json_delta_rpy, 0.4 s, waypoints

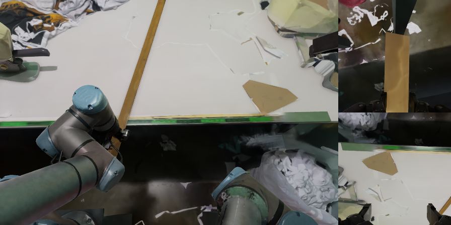R 371 -352 436, 49 0 -87, -2 100 -2, 88. L 327 197 14, 0 0 -100, 23 97 0, 38. Camera 76 10 778, 42 -3 -91, -3 -100 1

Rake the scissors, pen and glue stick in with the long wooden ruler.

{"left": {"position": {"x": 3.1, "y": 62.4, "z": 57.5}, "rotation": {"roll": -0.1, "pitch": -0.1, "yaw": -0.3}, "grip": 0.00}}
